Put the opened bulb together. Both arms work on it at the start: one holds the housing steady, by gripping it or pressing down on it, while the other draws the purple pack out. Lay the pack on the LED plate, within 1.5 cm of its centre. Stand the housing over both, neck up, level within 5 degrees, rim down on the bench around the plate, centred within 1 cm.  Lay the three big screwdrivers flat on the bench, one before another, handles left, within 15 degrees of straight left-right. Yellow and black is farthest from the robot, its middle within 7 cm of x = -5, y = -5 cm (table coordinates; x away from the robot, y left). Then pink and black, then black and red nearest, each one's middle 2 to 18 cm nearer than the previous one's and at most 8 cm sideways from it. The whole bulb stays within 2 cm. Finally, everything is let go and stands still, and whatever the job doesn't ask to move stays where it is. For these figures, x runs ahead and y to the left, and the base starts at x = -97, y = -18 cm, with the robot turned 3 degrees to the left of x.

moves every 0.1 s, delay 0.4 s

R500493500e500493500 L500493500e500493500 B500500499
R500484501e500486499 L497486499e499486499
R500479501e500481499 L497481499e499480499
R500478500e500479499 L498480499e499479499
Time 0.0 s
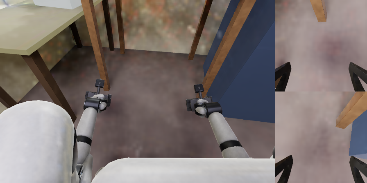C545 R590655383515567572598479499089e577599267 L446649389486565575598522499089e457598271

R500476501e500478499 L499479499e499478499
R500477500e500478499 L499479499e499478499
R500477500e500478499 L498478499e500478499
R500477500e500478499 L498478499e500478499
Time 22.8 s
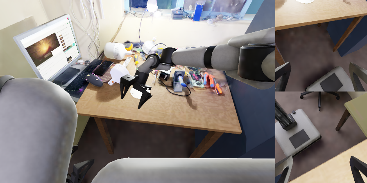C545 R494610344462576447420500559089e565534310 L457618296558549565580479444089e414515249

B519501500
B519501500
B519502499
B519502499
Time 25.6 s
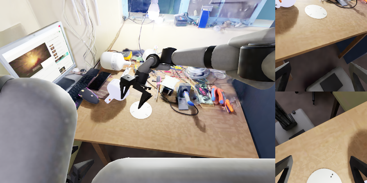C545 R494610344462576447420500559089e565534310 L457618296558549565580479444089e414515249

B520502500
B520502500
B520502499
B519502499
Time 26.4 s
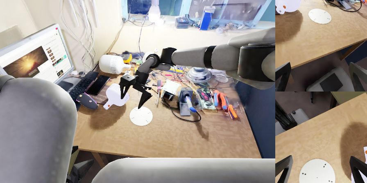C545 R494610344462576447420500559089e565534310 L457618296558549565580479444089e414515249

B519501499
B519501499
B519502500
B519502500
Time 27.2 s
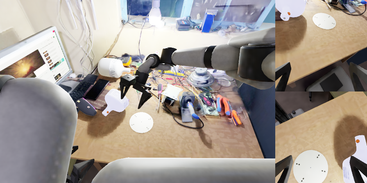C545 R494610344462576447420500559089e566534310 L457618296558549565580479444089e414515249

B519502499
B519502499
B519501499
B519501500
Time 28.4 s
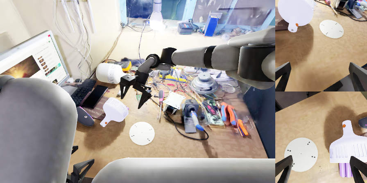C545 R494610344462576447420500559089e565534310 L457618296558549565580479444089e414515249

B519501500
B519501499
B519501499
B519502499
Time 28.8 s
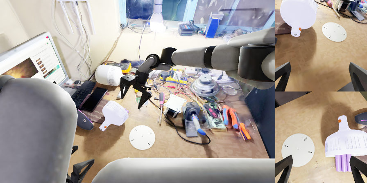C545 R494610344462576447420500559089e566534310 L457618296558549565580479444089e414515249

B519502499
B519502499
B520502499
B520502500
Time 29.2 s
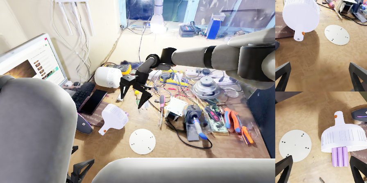C545 R494610344462576447420500559089e565534310 L457618296558549565580479444089e414515249

B520502500
B519502499
B519501499
B519501499
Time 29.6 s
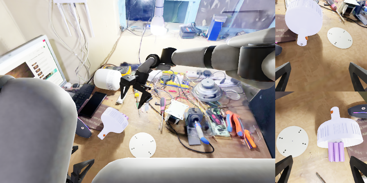C545 R494610344462576447420500559089e565534310 L457618296558549565580479444089e414515249

B519501499
B519502499
B519502499
B519502499
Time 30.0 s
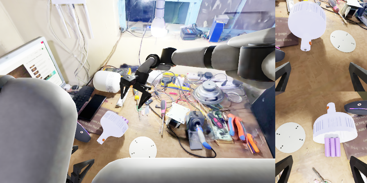C545 R494610344462576447420500559089e565534310 L457618296558549565580479444089e414515249

B519502499
B519502500
B515501500
B510501500
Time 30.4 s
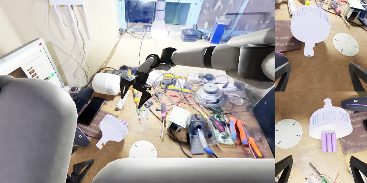C545 R494610344462576447420500559089e565534310 L457618296558549565580479444089e414515249

hold
hold
hold
hold
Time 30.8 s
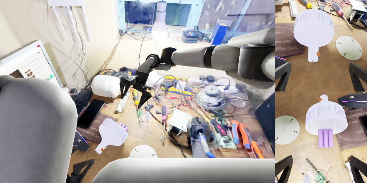C545 R494610344462576447420500559089e565534309 L457618296558549565580479444089e414515248

R497510498500500500485 L503513507500499499471
R495521496501501500485 L506526513499499498471
R494525495501501500493 L508528514499499498485
R494530493 L509528512498500498500
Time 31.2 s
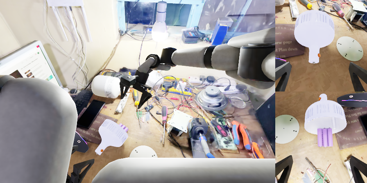C545 R494610344462576447420500559089e565535310 L457618296558549565580479444089e414517250

R492533494501501500500 L509529515
R491534492 L510522514
R492529492501500500500 L510514509
R494523494 L506510506
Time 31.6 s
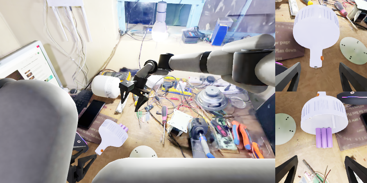C545 R492618343461577449420500560073e563539310 L459627301559548565580477445060e412526253

R496513496 L501507504
R497511497501500501500 L501505504
R497511498 L501506504
R498512497 L501505504
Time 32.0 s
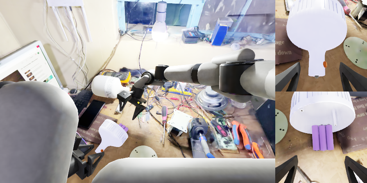C545 R488631341461577450421500561073e559545310 L464634306560547565580476445060e412534255

R498510498501501500500 L501505502
R497508499 L500504502
R498508499 L499504503
R499509497 L500504503
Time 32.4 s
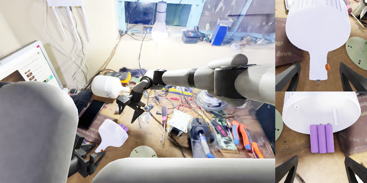C545 R488634340461577451421499561073e557548309 L465635307560547565580475445060e412536256

R499508498 L499504503
R499505500 L499503501
R499502500 L498502501499499500460
L498502500499499500460
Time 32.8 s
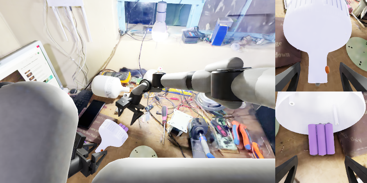C545 R487638339460578451421498562073e556549309 L466636308560547565580476445060e412537257

L499502500500499501460
L499502500500500501474
L499502500500500500474
L499501499500500500475
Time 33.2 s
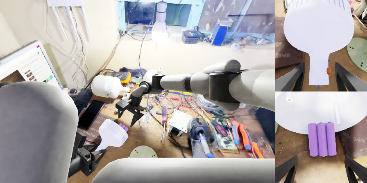C545 R487639339460578451422499562073e555550309 L465636308559547565580475446027e412538257

hold
hold
hold
hold
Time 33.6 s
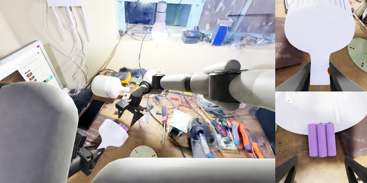C545 R487639339460578452422498562073e555551309 L465636308559547566580476445027e412538257

R496506497501500500495
R494512495501500500495
R494511493
R495509494
R496508496
R495507496
R495505496
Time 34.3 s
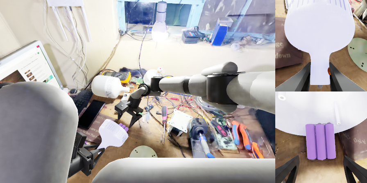C545 R485643338460578452421497562068e554552308 L465637308559547566580476445027e412538257

R496504497
R497505497
R497506497
R497504497
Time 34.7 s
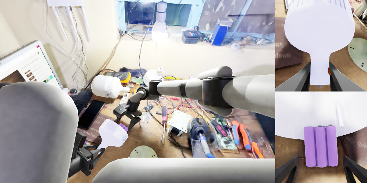C545 R483645336460578452421498562068e552554308 L465637308559547566580476445027e412538257

R498501498500499500460
R499499500500499500460
R500499500500500500460
R499499500500500500460
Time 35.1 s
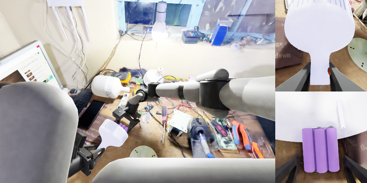C545 R482647335460578452421497562061e551555308 L465637308559547566580476445027e412538257

R501500500500500500460
hold
hold
hold
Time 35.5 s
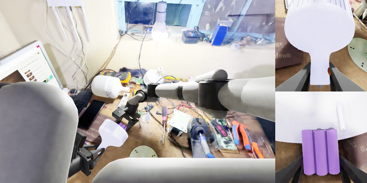C545 R482648335460578452421497562055e550556308 L465637308559547566580476445027e412538257

hold
R506495507
R511490514
R521486516
R527483513501500498490
R533483502501500497490
R536484493502500497490
R529487494502501498490
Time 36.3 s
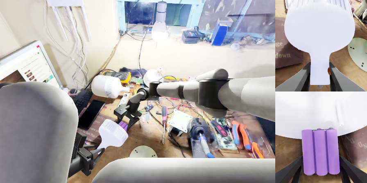C545 R486644339459578452421496561055e554553308 L465637308559547566580476445027e412538257

R529490493503502498490
R529491486503502498490
R528491481502501498490
R525494482502502497490
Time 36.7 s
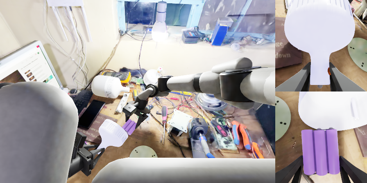C545 R498639335463580453420498560055e566545308 L465637308559547566580476445027e412538257

R520496477503502497490
R515498474502501498490
R508499472502501498490
R504500472503501498490
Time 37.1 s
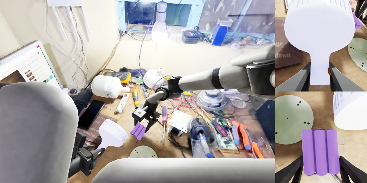C545 R508637326465583456420498560055e575538306 L465637308559547566580476445027e412538257

R501500473502500499490
R500504478503500498490
R501506483503501498490
R499506481
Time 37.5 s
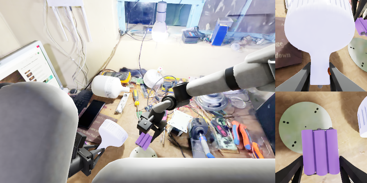C545 R510638314466584458421499561055e580533304 L465637308559547566580476445027e412538257

R499504487501500499490
R500508494
R500510498
R500510498
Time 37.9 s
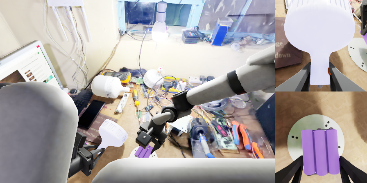C545 R509640305467585460421498561055e580531304 L465637308559547566580476445027e412538257

R501509500
R501508500
R500508500
R500508499
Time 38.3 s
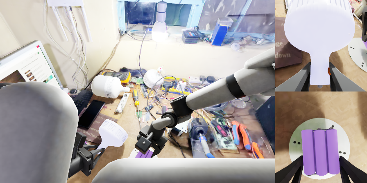C545 R510643303467586460421499561055e580533304 L465637308559547566580476445027e412538257

R500507499
R500504500
hold
hold
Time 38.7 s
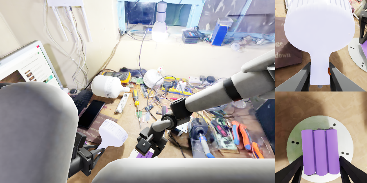C545 R510646303468586460421499561055e580535304 L465637308559547566580476445027e412538257

hold
hold
R501502501
R500504500
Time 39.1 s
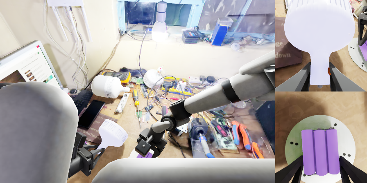C545 R510647303468586460421499561055e579536304 L465637308559547566580476445027e412538257

R500503500501500500518
R500501499500500500518
R500500499500500499517
hold
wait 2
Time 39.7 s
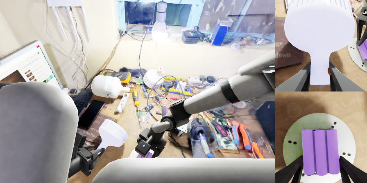C545 R509648304467586461421498561068e579537304 L465637308559547566580476445027e412538257

hold
R506479505 L502485500501504502490
R511458511 L504471499502507503490
R518455517503497500483 L507471501505510504490
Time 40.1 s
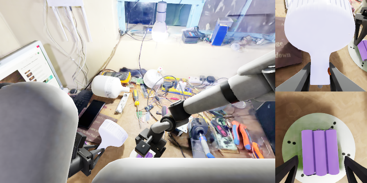C545 R510647303468586461421499561071e580533303 L465637308559548565580476445027e412535256

R522464518505495499483 L511477506508512503490
R522470513505494499491 L514483504507513502490
R524473508506490499500 L516483504506513502490
R531476509507489498500 L516484506507514502490
R529480508506490497500 L514485506507513502490
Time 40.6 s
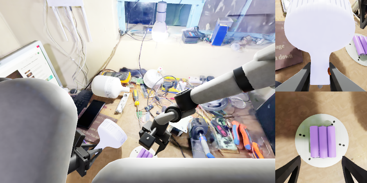C545 R515634308470588462419498558053e583524301 L465632306561551560575484436027e412530255

R528480508507490497500 L513486505507513502490
R529478507507488498500 L514485504507514503490
R527480507506490498500 L514485505506513502490
R529483510507491498500 L514485506507513502490
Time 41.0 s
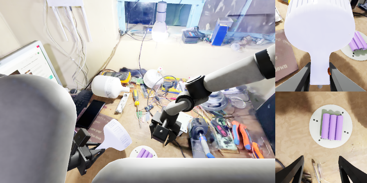C545 R526624311478592466411495544053e586513296 L469629306568552551563494422027e412528256

R531484507507488498500 L515485504507515503490
R527487507506491499500 L515486504506513502490
R527489509507491499500 L516485505506513502490
R532492509508488499500 L516486503507515503490
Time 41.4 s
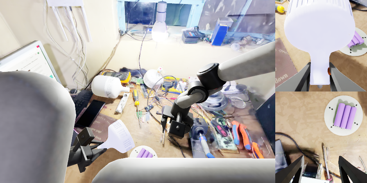C545 R536618314485595471405495531053e589506291 L470628306572554544551502414027e412527256

R529494508506491498500e513496487 L515485503506513501490
R529497508506492498500e514500489 L514485503506513502490
R531500510507489499500 L515486502506515503490
R528502506505490500500 L516486503506513502490
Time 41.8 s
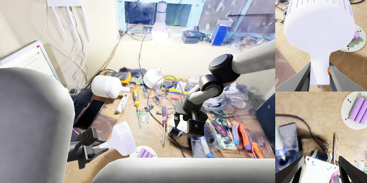C545 R548614317492597479401495515053e591502287 L473626306574557535535511407027e412525256

R529503506505491499500 L515486503506513502490
R534504508506490498500 L517486501505515502490
R533504507506492498500 L515486503505514502490
R533504507506491499500 L515486502506514503490
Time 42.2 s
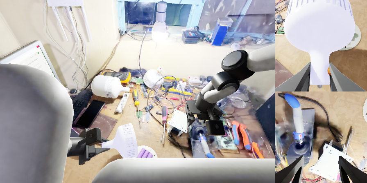C545 R561614320497599488400497498053e596501282 L475624306575560526518520404027e413523256

R534504507506490499500 L516487500506515503490
R532504507505492498500e513505490 L516487501505514502490
R532504507506491498500e514506489 L515487502506514502490
R532504508506490499500 L516487500506515503490
